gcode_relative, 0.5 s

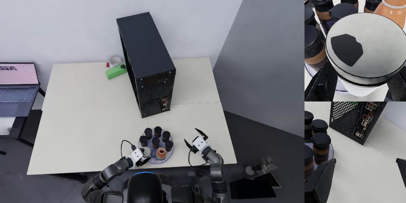R 278 -234 187, 82 47 -34, 57 -76 32, 70. L 220 2 101, 45 -75 -48, -86 -51 0, 52. Camera -9 -25 1117, 47 -2 -88, -6 -100 -1

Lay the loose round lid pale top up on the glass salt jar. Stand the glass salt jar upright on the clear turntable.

T1 G91 G1 X-0.1 Y-0.1 Z0.1 A0.1 B0.0 C-0.2 S70.3
T2 G91 G1 X-0.4 Y-0.8 Z0.4 A-0.1 B0.0 C-0.1 S11.8
